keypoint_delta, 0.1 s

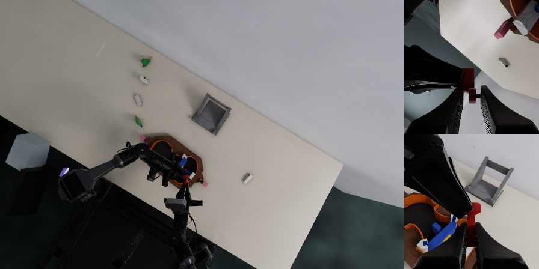R -77 1117 -129, 11 45 89, 98 -20 -2, 9. L -93 1113 -88, 73 47 -49, 14 61 78, 22. Camera 1314, -1 100 8, 100 1 0

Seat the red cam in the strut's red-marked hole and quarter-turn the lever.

R500500500509498500492502500 L490493506501504504500498497
